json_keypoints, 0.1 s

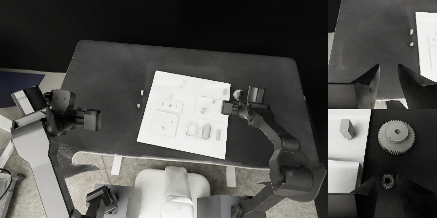R 451 -271 26, 57 -3 -82, -4 -100 0, 23. L 266 337 262, 63 -4 -77, -5 -100 1, 24. Camera 19 55 854, 43 2 -90, 8 -100 2
{"right": {"points": [383.1, -267.3, 124.7, 452.0, -249.2, 25.8, 450.1, -292.1, 26.0]}, "left": {"points": [190.3, 341.8, 354.4, 265.2, 314.9, 261.9, 267.5, 359.3, 261.5]}}

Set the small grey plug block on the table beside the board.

{"right": {"points": [378.3, -265.8, 135.8, 447.3, -247.4, 36.9, 445.1, -291.9, 37.1]}, "left": {"points": [190.4, 341.8, 354.5, 265.3, 314.7, 262.0, 267.6, 359.4, 261.6]}}
